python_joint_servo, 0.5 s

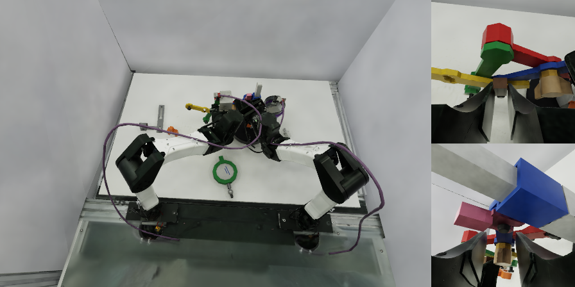R joints 37 96 47 47 17 59, 411 -26 213, 94 33 -3, 15 -51 -85, 38. L joints -51 98 63 8 -56 -22, 385 58 188, 96 15 -25, 16 -99 1, 15. Camera -159 42 930, 47 3 -88, 6 -100 0
right.servo_j([0.652, 1.670, 0.816, 0.814, 0.305, 1.027])
right.gripper.move(0.038)
left.servo_j([-0.882, 1.703, 1.098, 0.146, -0.972, -0.392])
left.gripper.move(0.015)

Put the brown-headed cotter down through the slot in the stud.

right.servo_j([0.667, 1.613, 0.751, 0.823, 0.348, 1.029])
right.gripper.move(0.039)
left.servo_j([-0.882, 1.705, 1.095, 0.152, -0.970, -0.387])
left.gripper.move(0.040)
